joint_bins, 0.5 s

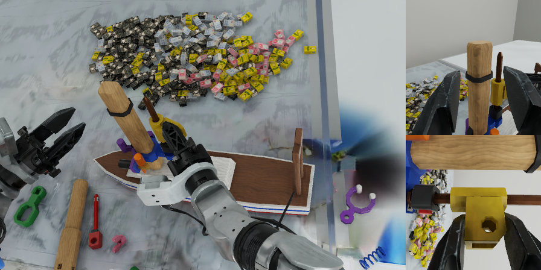R joints -40 -21 68 23 -39 17 -27, 362 26 178, 81 59 -2, 2 1 100, 30. L joints -11 44 -10 12 -49 -21 -46, 330 151 260, 69 -70 16, -71 -70 0, 37. Camera 0 -198 717, 53 25 -81, 14 -97 -21

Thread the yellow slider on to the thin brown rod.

128 135 129 146 129 120 119 92 128 128 128 128 128 128 128 117
